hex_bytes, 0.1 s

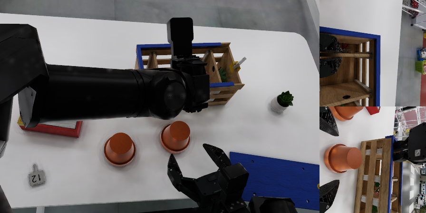R 185 667 228, -31 41 86, 94 0 34, 89. L 105 623 402, -10 81 58, 99 0 17, 7. Camera 735, 15 88 45, 98 -17 0

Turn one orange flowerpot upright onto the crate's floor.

8048088B380080080003B80A7FB7F0800800800C09
